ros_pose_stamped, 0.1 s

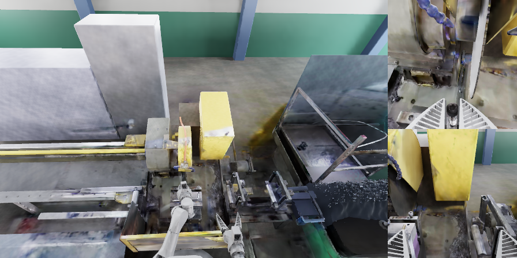R 334 -260 534, 92 0 -38, 0 -100 -1, 119. L 600 21 415, 76 11 -64, 15 -99 0, 16. Camera -42 -15 1678, 70 -4 -71, -4 -100 2
right_pose: {position: {x: 0.3337, y: -0.2599, z: 0.5338}, orientation: {x: -0.831, y: 0.003, z: -0.556, w: 0.003}}
right_gripper: {position: 0.1191}
left_pose: {position: {x: 0.5999, y: 0.0208, z: 0.4152}, orientation: {x: -0.903, y: -0.066, z: -0.422, w: 0.032}}
left_gripper: {position: 0.0157}

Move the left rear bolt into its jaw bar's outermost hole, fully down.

left_pose: {position: {x: 0.6000, y: 0.0216, z: 0.4159}, orientation: {x: -0.904, y: -0.065, z: -0.421, w: 0.032}}
left_gripper: {position: 0.0104}
